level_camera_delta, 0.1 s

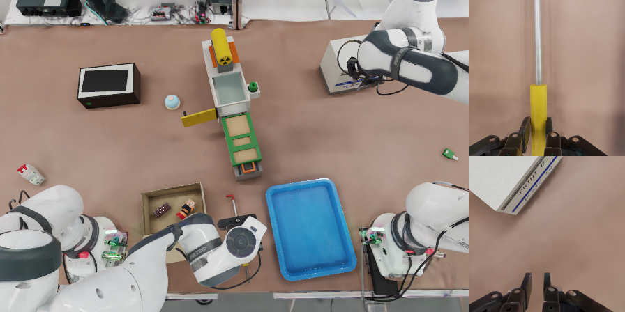R 406 798 557, 0 100 0, 79 0 -61, 15. L 17 1015 30, 3 100 -2, 98 -2 19, 18. Camera 1053, -1 94 35, 100 1 0

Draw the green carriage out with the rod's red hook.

R500500500500500500499 L499523521504496503482
